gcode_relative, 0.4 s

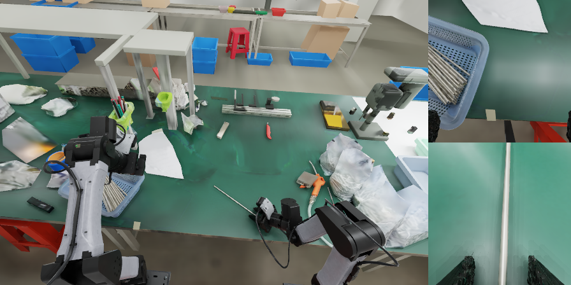R 294 -114 13, 45 72 -53, 85 -53 1, 41. L 277 364 320, 48 3 -88, 2 -100 -2, 94. Camera -117 62 877, 70 3 -72, 8 -100 3

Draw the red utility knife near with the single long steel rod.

T1 G91 G1 X1.1 Y0.4 Z0.9 A0.0 B-0.1 C0.1 S40.2
